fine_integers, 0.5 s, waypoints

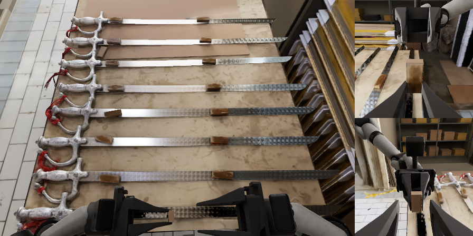R 333 -78 157, -1 100 0, 100 1 -1, 36. L 336 -13 109, 2 -100 -3, -100 -2 -1, 17. Camera 313 -33 552, 45 0 -89, 0 -100 0
33252,-7776,15736,-12018,-12068,-11994,3599,33551,-1338,10919,12421,-12272,12120,1653

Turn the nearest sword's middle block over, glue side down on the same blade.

33469,-6323,15243,-12046,-12072,-12086,3588,33755,-1322,11223,12270,-12177,12169,985
